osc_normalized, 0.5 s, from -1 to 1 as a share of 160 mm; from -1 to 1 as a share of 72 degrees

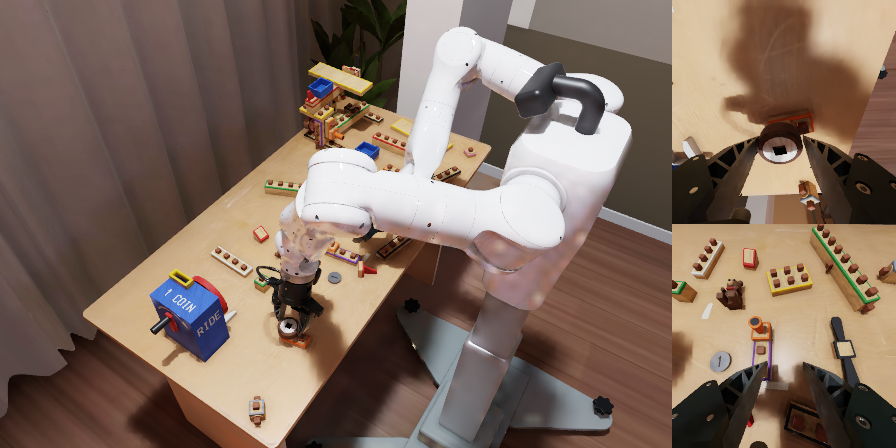R 387 17 65, 51 5 -86, 8 -100 -1, 44. L 375 339 47, 1 26 -97, -100 4 0, 51. Camera -79 816 1036, 39 -58 -71, -83 -56 0

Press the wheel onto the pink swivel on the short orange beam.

[0.000, 0.000, 0.000, 0.000, 0.000, 0.000, -0.11, 0.013, -0.001, 0.013, 0.004, -0.006, 0.001, -0.73]
